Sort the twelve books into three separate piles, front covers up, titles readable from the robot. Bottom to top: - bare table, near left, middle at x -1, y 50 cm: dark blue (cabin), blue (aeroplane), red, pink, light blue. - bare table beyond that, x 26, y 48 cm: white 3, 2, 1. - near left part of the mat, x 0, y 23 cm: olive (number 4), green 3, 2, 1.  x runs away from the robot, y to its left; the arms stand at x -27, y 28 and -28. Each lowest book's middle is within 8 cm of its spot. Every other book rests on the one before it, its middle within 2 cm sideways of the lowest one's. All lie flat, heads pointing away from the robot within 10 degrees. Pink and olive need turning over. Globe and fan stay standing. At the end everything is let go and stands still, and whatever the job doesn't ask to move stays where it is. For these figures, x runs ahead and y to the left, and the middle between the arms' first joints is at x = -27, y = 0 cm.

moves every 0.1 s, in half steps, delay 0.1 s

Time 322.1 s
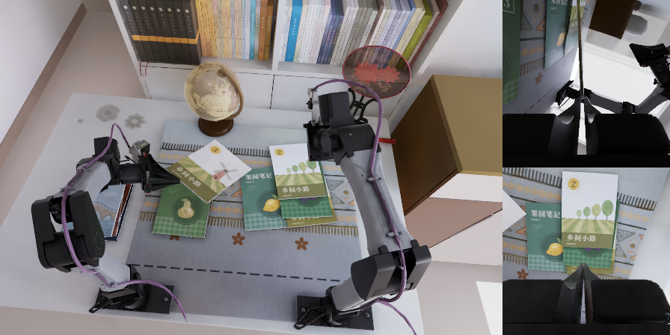C560 R544678368490581557599501517000 L449700358590530530523406526004

L432488566509488485497
L430490566509486485497
L430490566507486485497
L428490565507484485497
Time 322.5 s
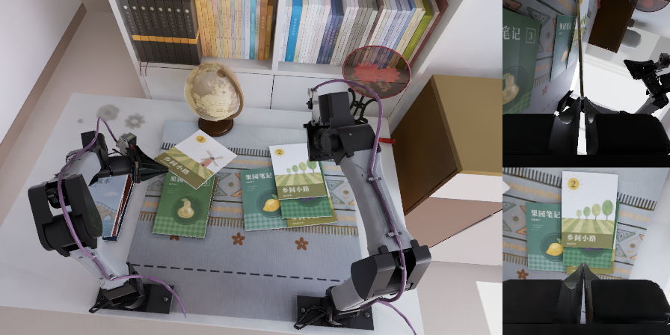C560 R544678368490581557599501517000 L438702368587531538521406527004

L427492563507484485497
L425492561503484484497
L426494559501484484497
L424496558501482484497
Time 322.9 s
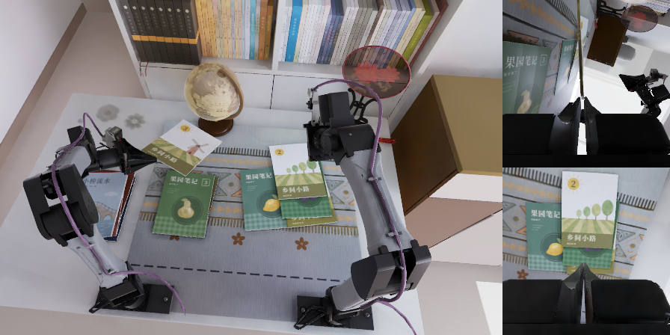C560 R544678368490581557599501517000 L427704379583530547519406527004

L420496554501482484497
L419496552499482484497
L417500549499482484497
L417504549499482484497
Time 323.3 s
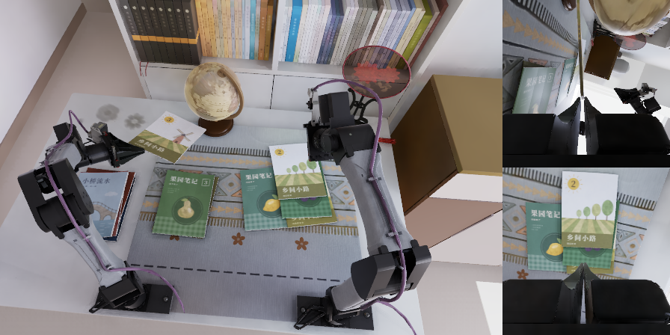C560 R544678368490581557599501517000 L415706388578529556516405527004

L416506545498482486497
L414508543496482485497
L412508540498482486497
L410510540498482486497
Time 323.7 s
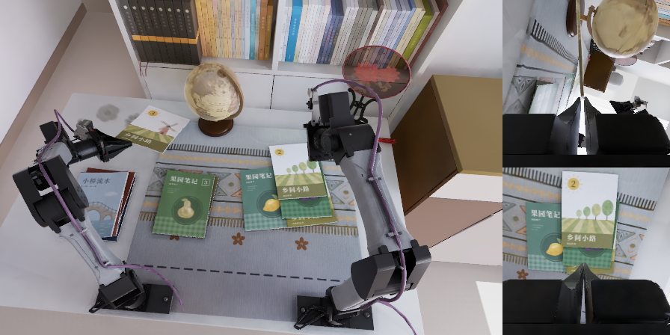C560 R544678368490581557599501517000 L403709396571528564512405528004

L409512536498484486497
L410514532496484485497
L414514529498484488497
L436510518500490488497
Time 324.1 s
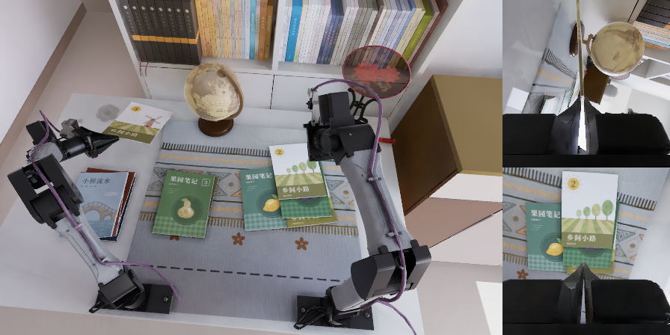C560 R544678368490581557599501517000 L389712402565528571508405530004

L445510513500492488497
L452510510502494490497
L450510510502494490497
L452510506502494490497
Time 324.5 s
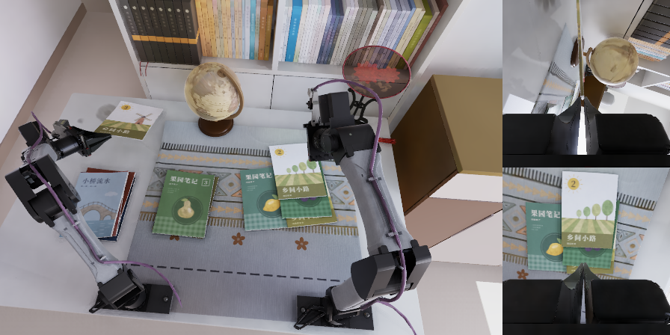C560 R544678368490581557599501517000 L382713405561528574505405531004

L459510505502496490497
L465508502502496490497
L467508501502498490497
L467506501502498490497
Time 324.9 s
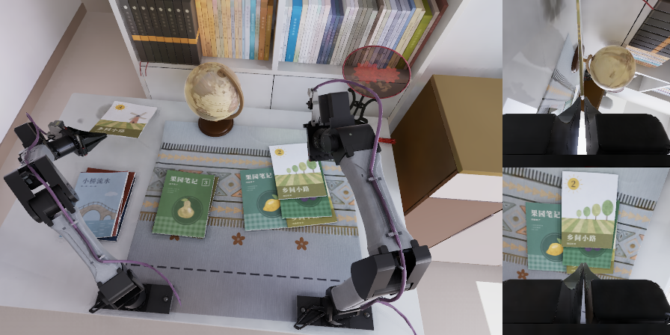C560 R544678368490581557599501517000 L379714406559528576504405532004

L467508501502498490497
L470508499502498490497
L474508498501500492497
L480504497503500492497
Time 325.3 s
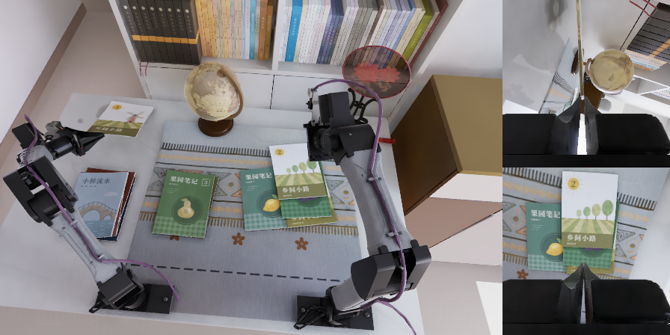C560 R544678368490581557599501517000 L376715407558528577503405532004

L483502495503502492497
L485504493501502492497
L487504492502502490497
L485504493503502492497
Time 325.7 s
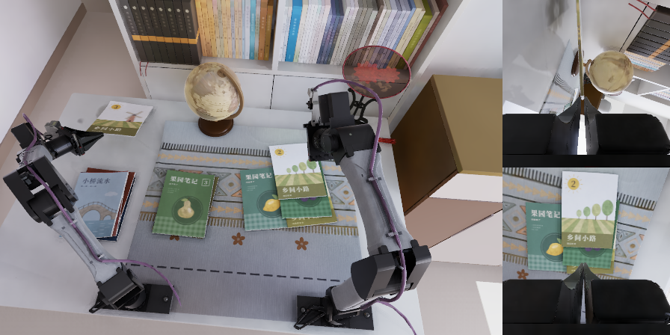C560 R544678368490581557599501517000 L376715408557528577503405532004

L489502492503502492497
L495498495503504494497
L502494498503504496497
L504492499
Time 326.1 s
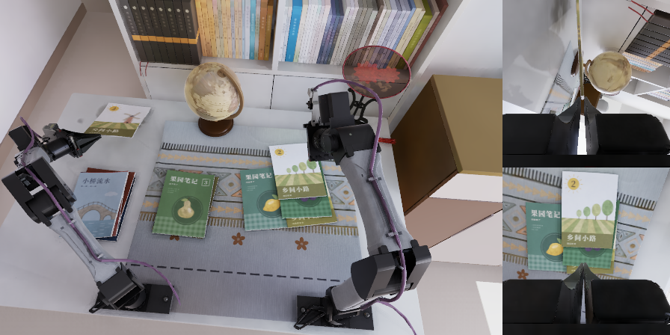C560 R544678368490581557599501517000 L374716407558526577500405532004

L504496499
hold
hold
hold
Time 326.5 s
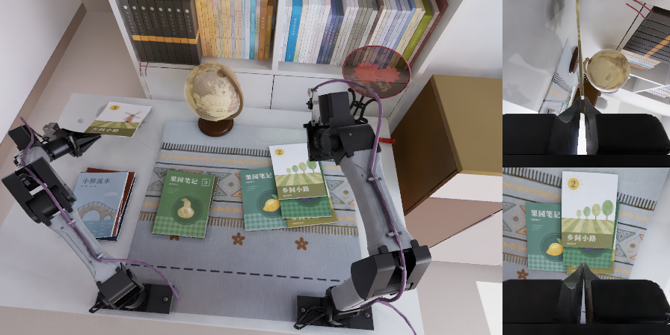C560 R544678368490581557599501517000 L374716407559525577500405531004

L502524498
L500548498502500502497
L503562496
L506574491495498495497
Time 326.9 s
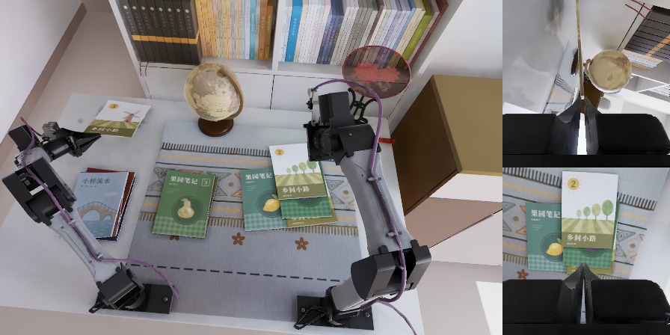C560 R544678368490581557599501517000 L373718408558524577503404527004

L509570485492498497514
L509560485490500498509
L507558485486500510513
L505564485485502520506
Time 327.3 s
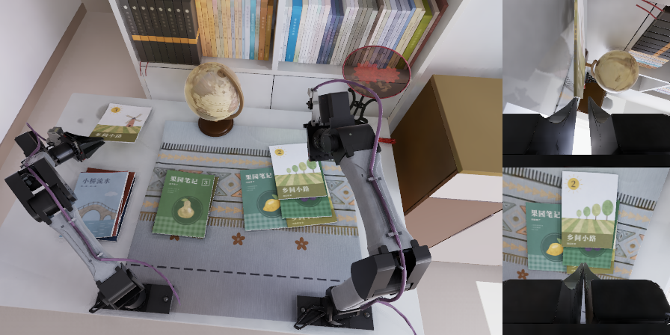C560 R544678368490581557599501517000 L375725406560525576502405530015

L499568492484502534508
L494570497485504544505
L496570501482504548509
L497572504480506549507
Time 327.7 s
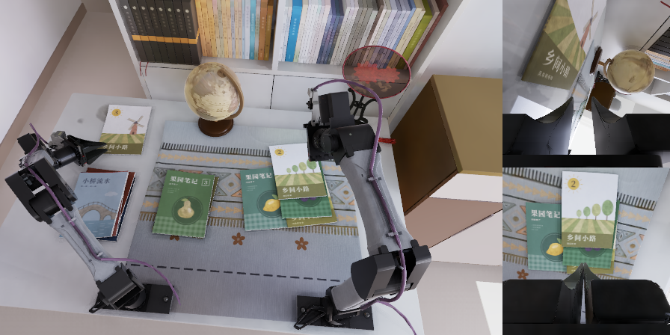C560 R544678368490581557599501517000 L374731404557540572517409537028

L503564505479504541500
L504558503481504531500
L501548492482500521500
L496540485488498514500
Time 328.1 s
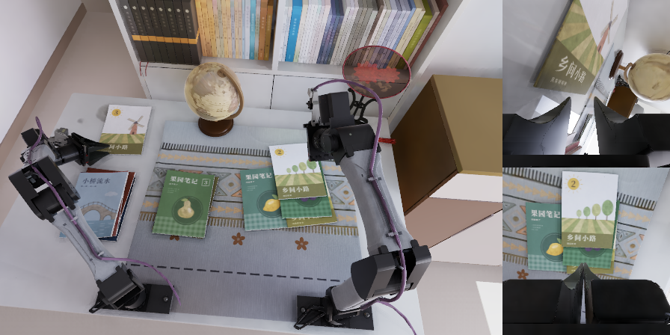C560 R544678368490581557599501517000 L375735404553550568529413540029

L494514473484498514500
L494490461480498513500
L488450460479498517508
L475408469486498526508
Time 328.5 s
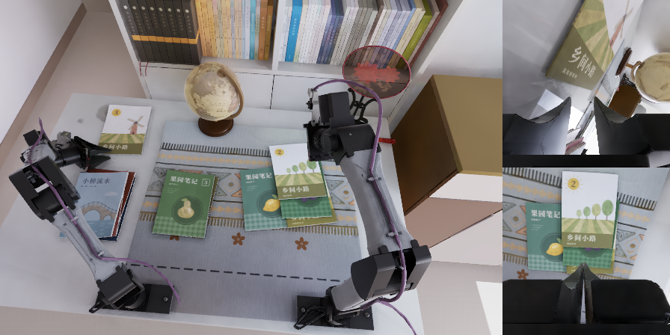C560 R544678368490581557599501517000 L378736398556556561527418550033

L460372481490498535509
L456358487491498541505
L463402492494498536500
L471454493495496528500
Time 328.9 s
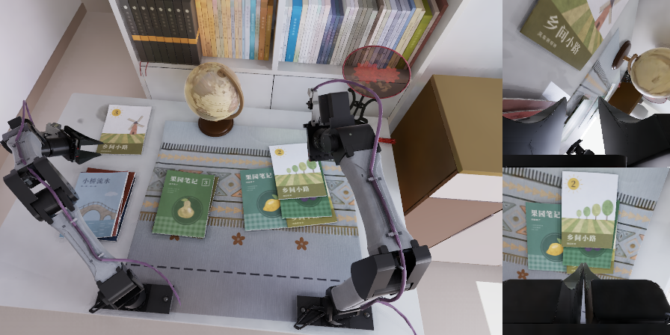C560 R544678368490581557599501517000 L374717397551563558536423553041

L482492489493496517500
L488502486492496513500
L490500488492496511500
L490498488492496511500
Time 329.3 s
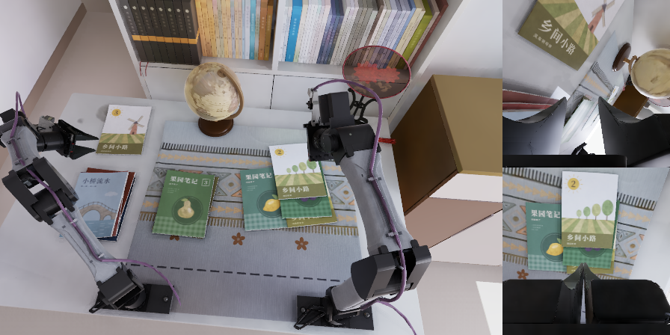C560 R544678368490581557599501517000 L373716397548566558538425554041

L492496489494498509500
L495492491497498506500
L497490495
L499496496
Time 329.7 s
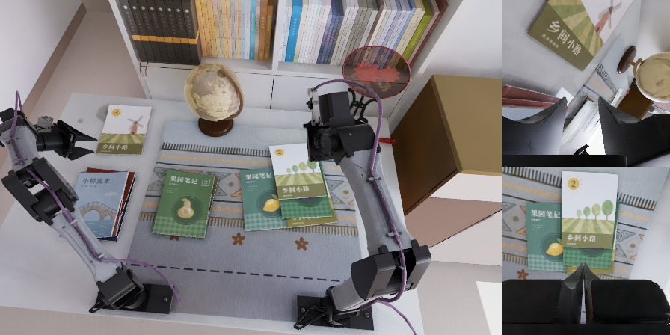C560 R544678368490581557599501517000 L372716396545569557541427555041

L501502496
L503506496
L502504498
hold
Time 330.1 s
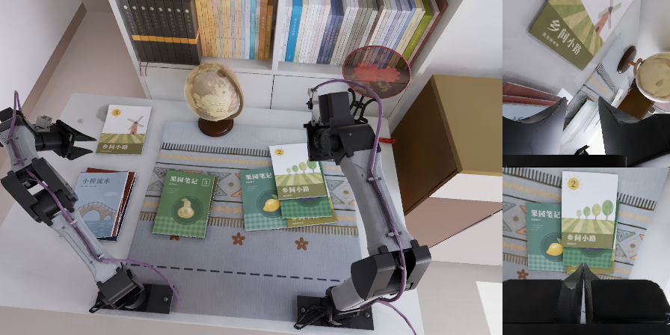C560 R544678368490581557599501517000 L372716396545569557541428556041

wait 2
L532500503500504500500
L562500508502508500500
L583494514502510500500
L601488516502512500500
